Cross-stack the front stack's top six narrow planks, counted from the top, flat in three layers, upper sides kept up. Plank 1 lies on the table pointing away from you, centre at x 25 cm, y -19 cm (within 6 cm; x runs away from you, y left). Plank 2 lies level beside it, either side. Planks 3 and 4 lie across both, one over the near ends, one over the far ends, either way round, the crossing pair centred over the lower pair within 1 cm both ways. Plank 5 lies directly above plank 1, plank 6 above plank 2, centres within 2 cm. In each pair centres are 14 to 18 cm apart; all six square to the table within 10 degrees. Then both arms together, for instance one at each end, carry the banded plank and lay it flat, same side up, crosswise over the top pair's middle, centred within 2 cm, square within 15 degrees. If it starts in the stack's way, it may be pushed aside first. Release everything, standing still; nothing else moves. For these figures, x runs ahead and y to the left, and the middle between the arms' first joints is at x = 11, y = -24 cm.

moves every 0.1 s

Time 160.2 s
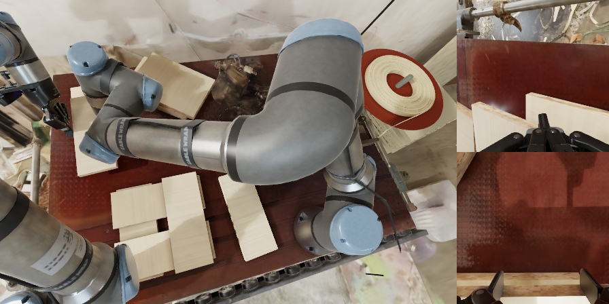C569 R419674331484598494530499405088 L388669321523581446474559577000

R505492477 L516497483
R505492477 L516497482
R505492477 L516497482
R506492476 L517497481
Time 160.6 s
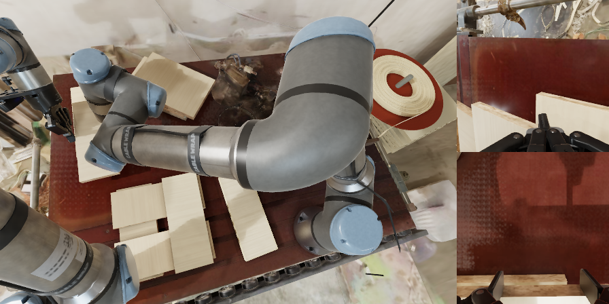C569 R421674326484598494530499405088 L391669317522581446475559577000

R506492476 L517498480500501499500
R507492475 L518498480
R505493478 L516498482
R505493477 L516498482
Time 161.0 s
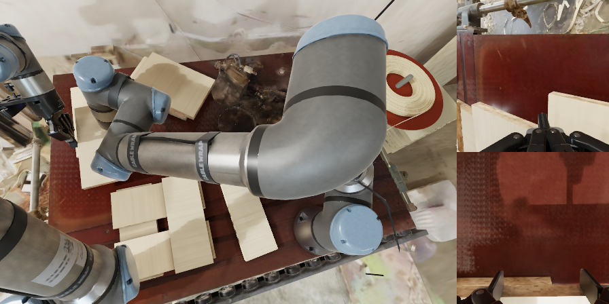C569 R424674322484599494530499405088 L394669312522581445475559577000

R505493477500500502500 L516498482
R506492476 L517498481
R507492476 L517497481
R507492475 L517497480501501500500
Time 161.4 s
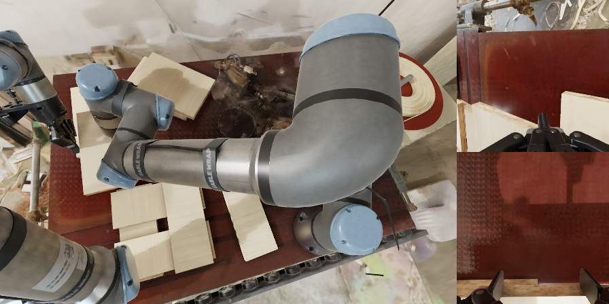C569 R427673317484599494529499404088 L396668307522581445476559577000

R506493478 L516498483
R506493478500501502500 L516498482
R505493477 L516498482
R506493476 L516498481
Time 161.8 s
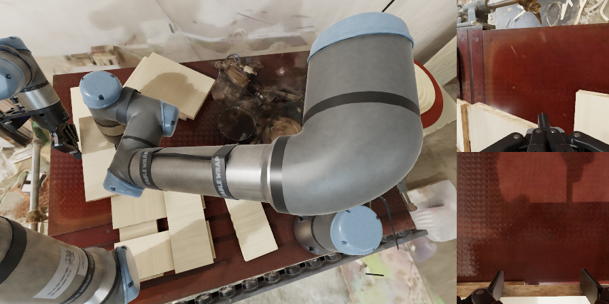C569 R430673312484599494529499404088 L399668303521581445476559577000

R506493476 L517498480
R507493475 L517498480
R505493478 L516498482
R506493478 L516499482500501499500
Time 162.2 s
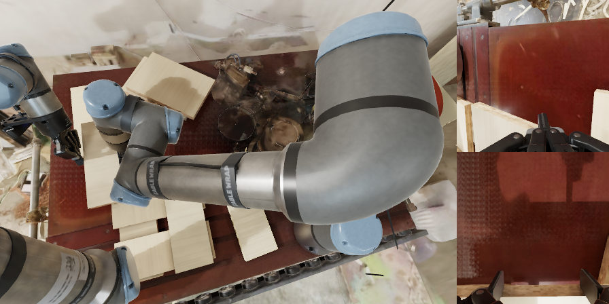C569 R432673307484599494528499404088 L402668298521581445476559577000

R506494478 L516499482
R506494477 L517499481
R506494476 L517499480
R507493475 L517499480
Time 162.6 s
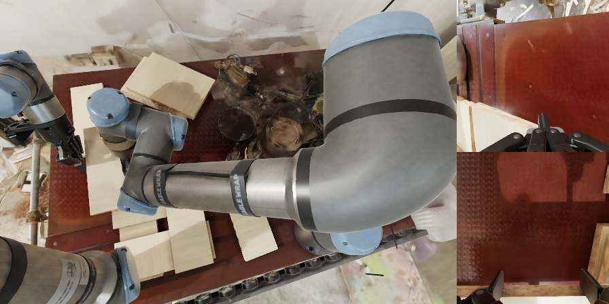C569 R435673302484599495528499404088 L404668293521581445477559578000

R505493478500500502500 L516499482
R506493478 L516499482
R506494478 L516499482
R506494477 L517499481
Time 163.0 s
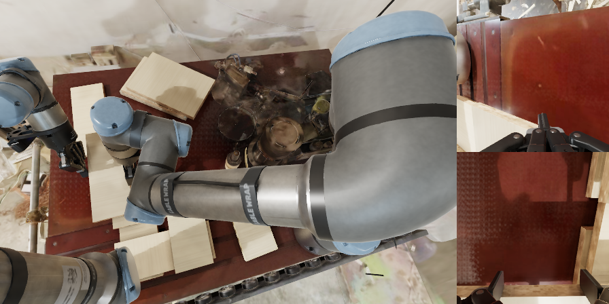C569 R438673298484599495528499404088 L407668289520581445477559578000

R507494476500501502500 L517499481
R507494476 L517499480500501499500
R506494478 L516499483
R506494478 L516499482
